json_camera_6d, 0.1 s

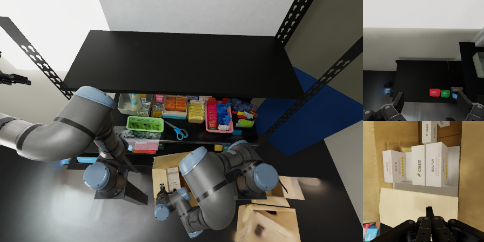R -122 462 1124, -9 4 100, 13 99 -3, 0. L -758 -178 786, -1 3 100, 100 1 1, 88. Camera 1015, 2 -51 -86
{"right": {"position": [-0.122, 0.462, 1.124], "rotation": [0.988, -0.123, 0.092, 0.126, 0.992, -0.029], "gripper": 0.000}, "left": {"position": [-0.758, -0.178, 0.786], "rotation": [0.008, -0.999, 0.032, 1.000, 0.008, 0.013], "gripper": 0.088}}

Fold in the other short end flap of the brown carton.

{"right": {"position": [-0.121, 0.465, 1.129], "rotation": [0.988, -0.123, 0.091, 0.126, 0.992, -0.030], "gripper": 0.000}, "left": {"position": [-0.758, -0.178, 0.786], "rotation": [0.008, -0.999, 0.032, 1.000, 0.008, 0.013], "gripper": 0.088}}
